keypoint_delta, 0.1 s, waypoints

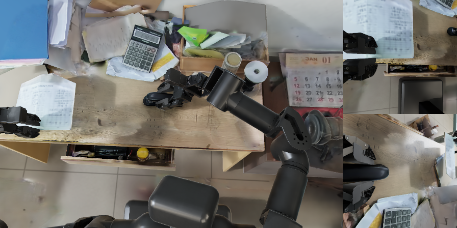R -47 1102 442, -71 70 7, 10 0 99, 38. L -484 1027 295, 34 94 9, 1 9 -100, 10. Camera 1147, 0 95 32, 100 0 0

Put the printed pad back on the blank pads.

R501501500503499539495499462 L485500502500499508500501489
